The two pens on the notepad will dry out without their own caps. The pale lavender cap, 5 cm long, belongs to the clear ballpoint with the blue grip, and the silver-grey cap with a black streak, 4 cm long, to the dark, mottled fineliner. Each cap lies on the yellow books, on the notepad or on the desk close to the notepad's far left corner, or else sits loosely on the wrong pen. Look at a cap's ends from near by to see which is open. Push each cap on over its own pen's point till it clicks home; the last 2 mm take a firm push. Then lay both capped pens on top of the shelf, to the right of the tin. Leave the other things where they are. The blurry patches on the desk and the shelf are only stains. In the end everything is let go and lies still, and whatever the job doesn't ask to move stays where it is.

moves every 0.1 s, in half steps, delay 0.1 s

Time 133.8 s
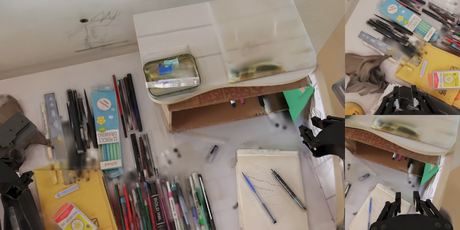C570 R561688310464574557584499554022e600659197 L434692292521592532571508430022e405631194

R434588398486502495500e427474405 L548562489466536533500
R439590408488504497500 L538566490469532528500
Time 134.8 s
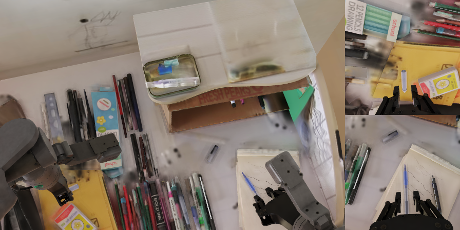C570 R546717286470582549586501552022e586651177 L446715288501600500546499411022e404631224

hold
hold
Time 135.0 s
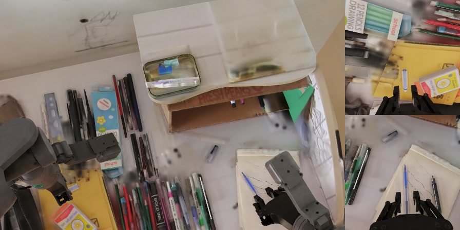C570 R546717286470582549585501552022e586651177 L445715288500600500546500411022e404630225

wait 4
L499504497
L499508497499502502500
L501510496
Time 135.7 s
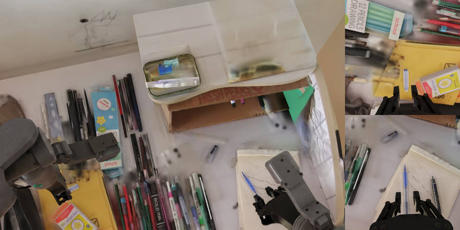C570 R546717286470582549585501552022e586652177 L445716289500600500546500411022e404630225

L502512497
L501512498
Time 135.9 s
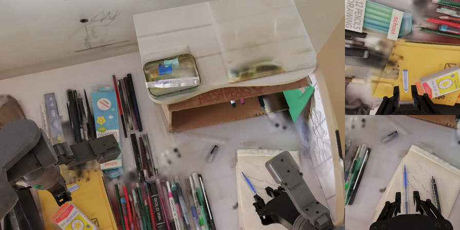C570 R546717286470582549585501552022e586652177 L445717288499600500545500411022e405631225

L502510497e497494505
L504510498e497492505
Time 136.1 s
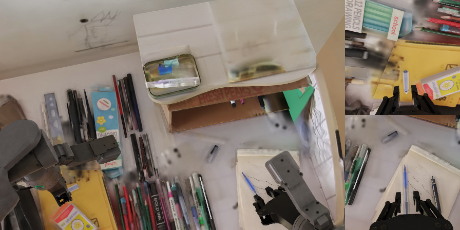C570 R546717286470582549585501552022e586652177 L445718288499600500545500411022e405631225

L497510501
L498508499
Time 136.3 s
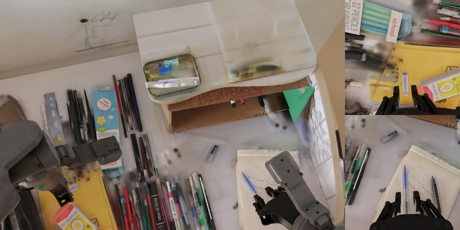C570 R546717286470582549585501552022e586652177 L445719288499600500545500411022e404630226

L504508498
L505512496
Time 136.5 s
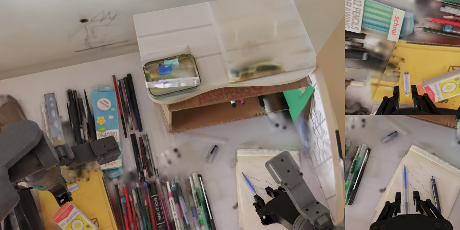C570 R546717286470582549585501552022e586652177 L444720289499600500545501411022e405631226

L502510497
L502510497
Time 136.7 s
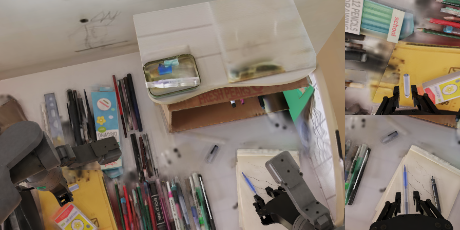C570 R546717286470582549585501552022e586652177 L444720289499600500545501411022e405631226

L504510498
L505508496
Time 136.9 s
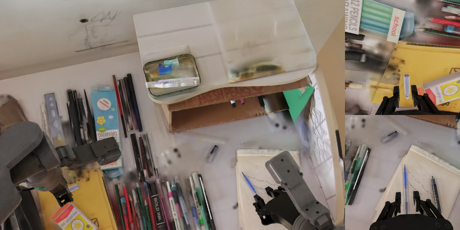C570 R546717286470582549585501552022e586652177 L444721289499600500545501411022e405631226

L502510497
L502512497
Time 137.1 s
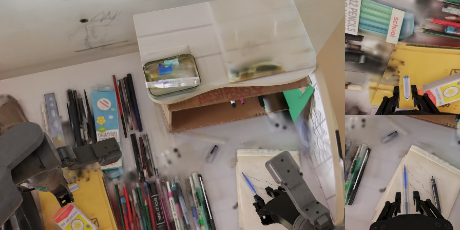C570 R546717286470582549585501552022e586652177 L444722288499600500545500411022e405632226

L504508498
L500500500
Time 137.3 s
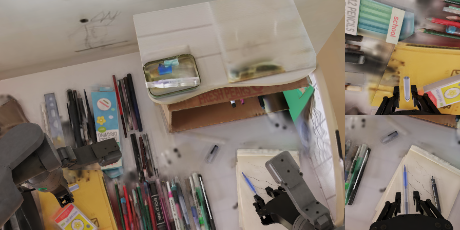C570 R546717286470582549585501552022e586652177 L444723288499600500545500411022e405632226

hold
L501498498
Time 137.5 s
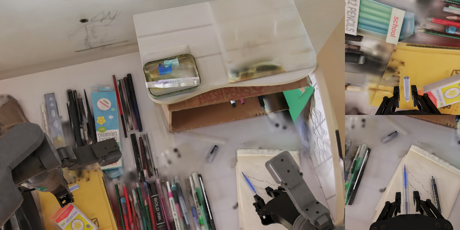C570 R546717286470582549585501552022e586652177 L444723288499600500545500411022e405632226

hold
R499504497501504498500
R498508496499506497500
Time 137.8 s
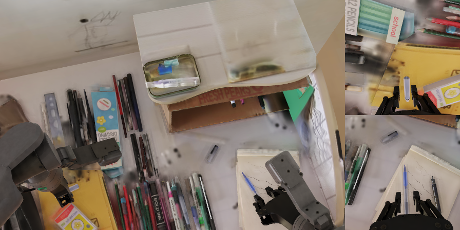C570 R546717286470582549586500551022e586651177 L444723288499600500545500411022e405632226

R494512491
R496514495e518500505
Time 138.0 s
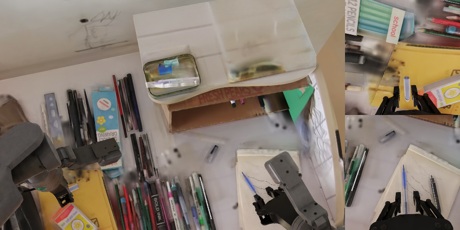C570 R546718286472582550587499550022e585651176 L444723288499600500545500411022e405632226

R498514496e524502507
R499514497
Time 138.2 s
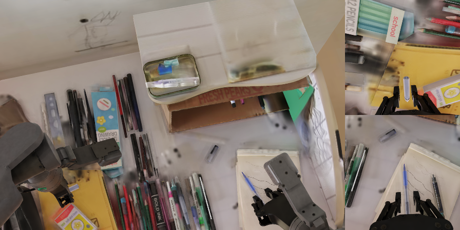C570 R546719286472582550587500549022e586651176 L444723288499600500545500411022e405632226

R497512498
R497512501
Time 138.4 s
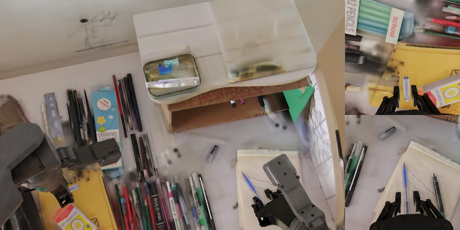C570 R546720285472582550587499549022e587651177 L444723288499600500545500411022e405632226

R498512499e517502507
R498512499e522502507
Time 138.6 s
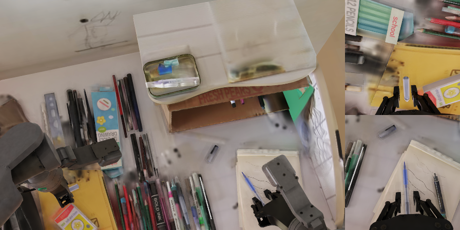C570 R546722285472582550587500549022e588652177 L444723288499600500545500411022e405632226

R498514499
R496512499
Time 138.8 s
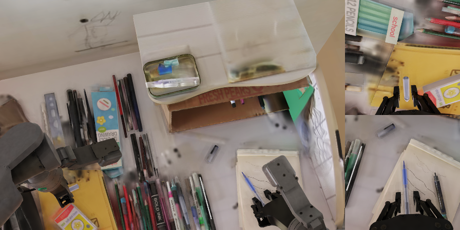C570 R546723285472582550587499549022e590652178 L444723288499600500545500411022e405632226

R498512499
R497512498
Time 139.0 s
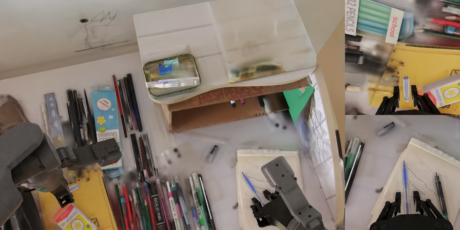C570 R546724285472582550587499549022e590652178 L444723288499600500545500411022e405632226

R500500500
R500500500500500500500
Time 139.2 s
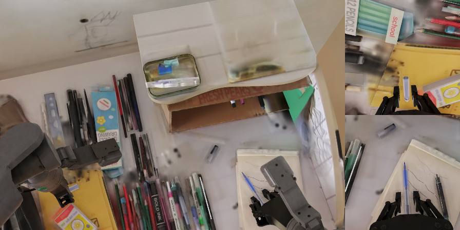C570 R545724286472582550587499550022e590652179 L444723288499600500545500411022e405632226

hold
hold
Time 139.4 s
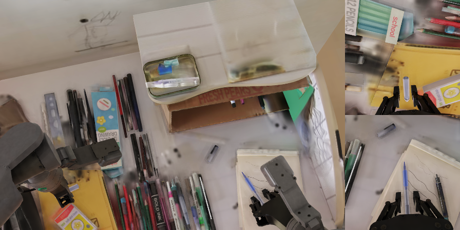C570 R545724286472582550587499550022e590652179 L444723288499600500545500411022e405632226

hold
hold
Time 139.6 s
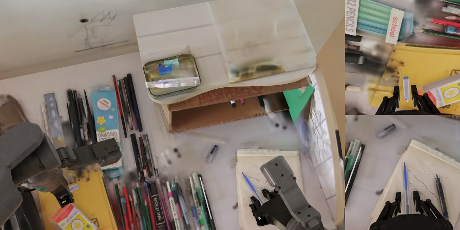C570 R545724286472582550587499550022e590652179 L444723288499600500545500411022e405632226

R501508498500500500479 L500506500502500501479
R501512498500500500479 L500512500502500501479
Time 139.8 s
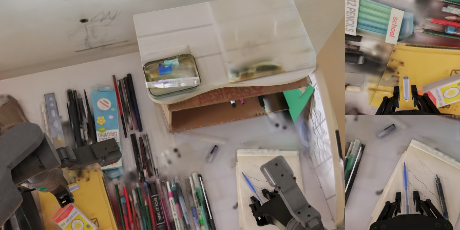C570 R545724286472582550587499550017e590652179 L444723288499600500545500411016e405632226

R501510498500500500489 L500510500500500500490
R501506498498500499495 L500506500500500500491
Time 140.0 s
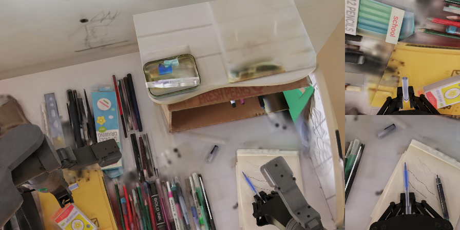C570 R545725286471581551587499550007e590652179 L444723288499600500545501411010e405632225

R502496497498500499495e518500505 L500496500500500500491
R501486496498500499495e521498505 L500488500500500500491
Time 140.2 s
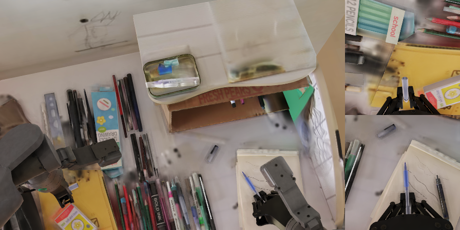C570 R545725286472581551587499550007e590652179 L444723288499600500545500411010e405632225

R499468497497494501495 L511470502503504499491
R496454499497490505495 L520458506506508502491
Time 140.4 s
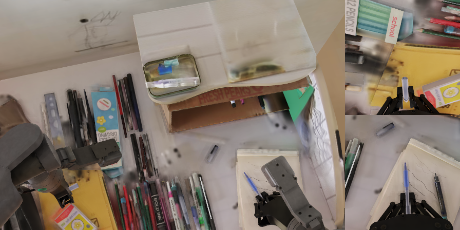C570 R546724286472582550587499550007e592652179 L444722288499600500545500411010e405632225

R501448506493480510495 L550458512516518501491
R504450508488470514495 L576462515524526500491
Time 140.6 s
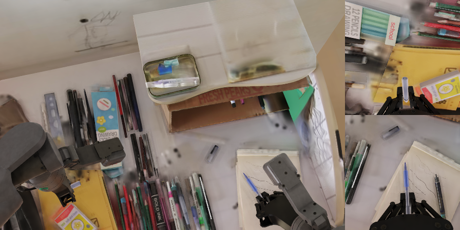C570 R545719285467583545584504555007e597652181 L448717289499600504541504409010e404630226

R513460513487460515495 L607476517532534500491
R514470514485454519495 L626490517536540500491
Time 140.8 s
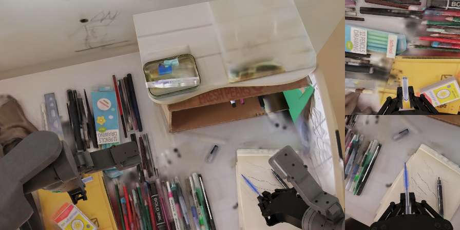C570 R544714284456582536576513564007e605652188 L456713292499599514532514406010e405631226

R516480516484456516495 L636496512537544499491
R511482519486458514495 L636496512537546499491
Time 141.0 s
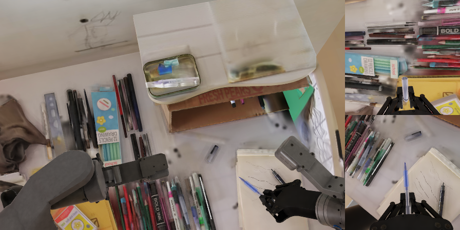C570 R545712284445580522563523575007e615651198 L468712294502596528518527405010e408635227

R500486517489468512495 L638496511534544499491
R497492519493480507495 L638496513534544499491e549552514
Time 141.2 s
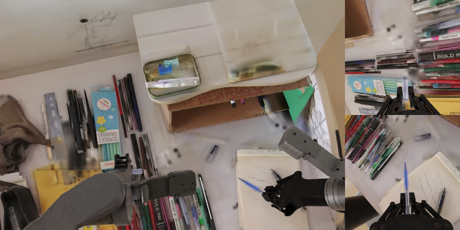C570 R545710285439578511552529580007e621650206 L478712296506592538506537407010e410638228

R488496511495490504495 L637494518537544499491e553552511
R488496511 L634502508534542499491
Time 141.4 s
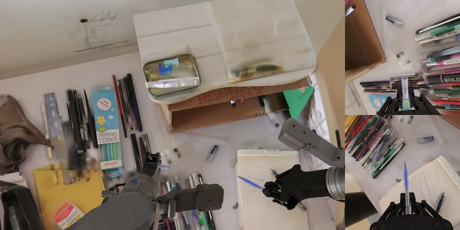C570 R545709287436577504545533583007e623650213 L495710299515585551488553416010e416644231

R491498503 L615502508531538501491
R494500501 L597500510526532501491
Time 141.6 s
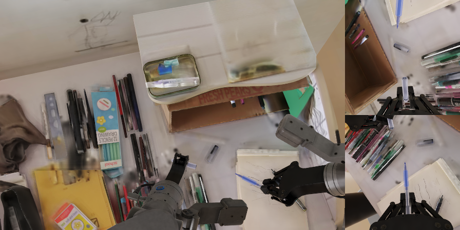C570 R544709288436577503544533583007e623650215 L506710300521579557479561423010e420647232

R498500499 L564500512519522501491e528520505
L542500506512514501491e519516496
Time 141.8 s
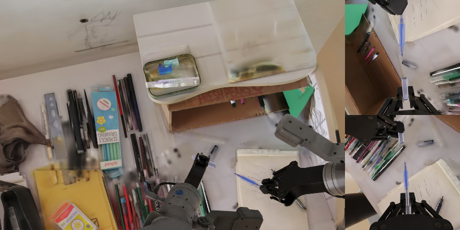C570 R544709288436577503544534583007e622650215 L517710302529572562469569434010e424650234

L516502501504504501491
L504500501
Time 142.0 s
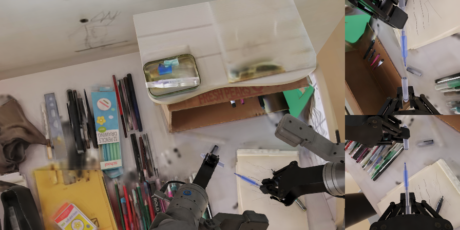C570 R544709288436577503544534583007e622650215 L520710302531571563467571437010e426651234

hold
hold
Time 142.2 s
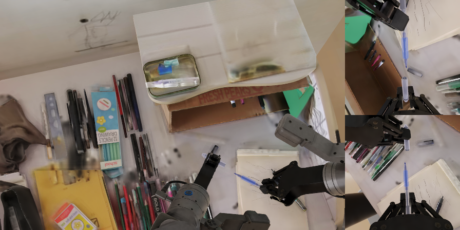C570 R544709288436577503544534583007e622650215 L521710302532570564467571438010e426651234

R498500499502500501495 L501500498
R498502499502498504495 L502500494
R500504500 L502500489
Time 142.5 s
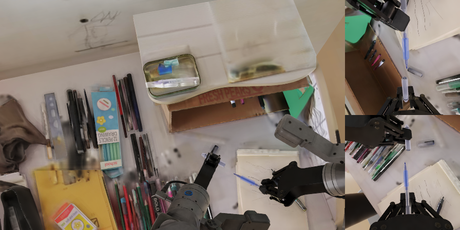C570 R544709288435576503543533584007e622651215 L521710302531570564467571438010e426651234

R502504501502500504495 L503498488
L507500490
